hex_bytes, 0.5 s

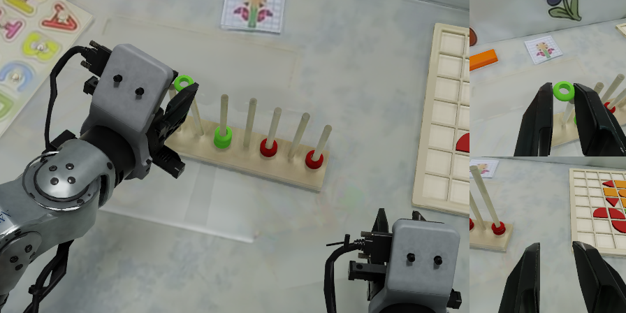R 152 623 170, 11 42 90, 99 0 -12, 25. L -50 581 288, 49 42 76, 83 3 -55, 17. Camera 711, 0 94 35, 100 0 0

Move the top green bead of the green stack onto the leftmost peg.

800800800800800800B3879778D808785803828DE3
